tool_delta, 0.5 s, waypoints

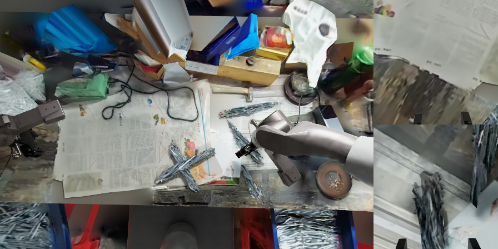R 204 888 118, -3 100 -1, -84 -3 -55, 70. L -424 770 113, 0 100 0, 47 0 -88, 44. Camera 932, 0 98 21, 100 0 0

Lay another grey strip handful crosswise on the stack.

R501494498504502494497 L500500500500500500501
